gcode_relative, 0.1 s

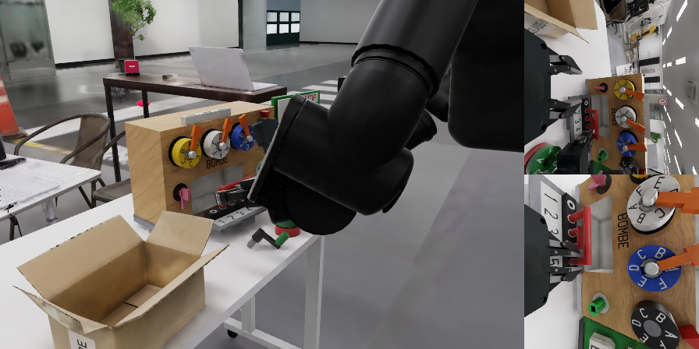R 513 -65 77, 91 -10 -39, -10 -99 1, 22. L 417 138 158, 93 -9 -36, -11 -99 -4, 51. Camera -128 780 500, 55 -76 -33, -81 -58 0

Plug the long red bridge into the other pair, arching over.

T1 G91 G1 X-9.4 Y1.0 Z4.6 A0.0 B0.0 C0.0 S22.1
T2 G91 G1 X5.0 Y-1.2 Z-1.4 A3.3 B-0.7 C-1.3 S37.7
